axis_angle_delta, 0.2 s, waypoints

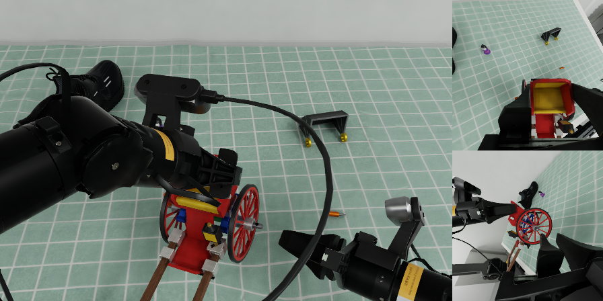R 220 -44 130, 54 79 -29, 28 -49 -83, 26. L 289 76 198, 47 -36 -81, -37 -91 19, 72. Camera 12 52 577, 63 -1 -77, -1 -100 1

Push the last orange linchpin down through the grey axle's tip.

right position: -0.1 -2.0 -1.7; rotation: -0.92 -0.39 0.00 12.6; gripper: 2.6
left position: 0.2 0.0 0.3; rotation: -0.46 -0.89 -0.05 1.1; gripper: 3.1
